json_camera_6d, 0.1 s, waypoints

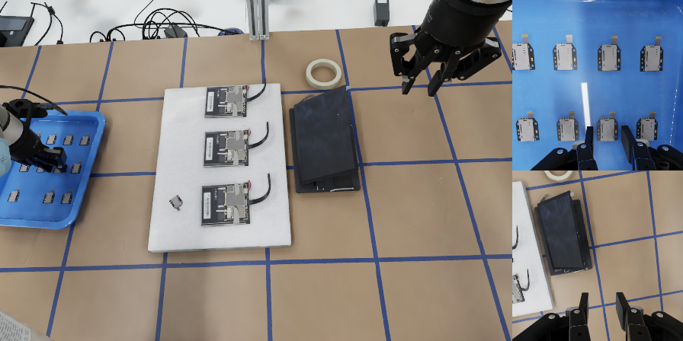R 252 -130 507, 7 41 91, 99 10 -12, 34. L -529 -8 870, 5 42 91, 100 0 -6, 36. Camera 778, -5 -41 -91
{"right": {"position": [0.252, -0.130, 0.507], "rotation": [0.146, -0.906, 0.398, 0.987, 0.104, -0.125], "gripper": 0.034}, "left": {"position": [-0.529, -0.008, 0.870], "rotation": [0.025, -0.910, 0.415, 0.998, 0.001, -0.059], "gripper": 0.036}}

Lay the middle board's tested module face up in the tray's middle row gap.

{"right": {"position": [0.252, -0.130, 0.507], "rotation": [0.146, -0.906, 0.398, 0.987, 0.104, -0.125], "gripper": 0.034}, "left": {"position": [-0.530, -0.012, 0.861], "rotation": [0.024, -0.911, 0.411, 0.998, 0.000, -0.058], "gripper": 0.034}}
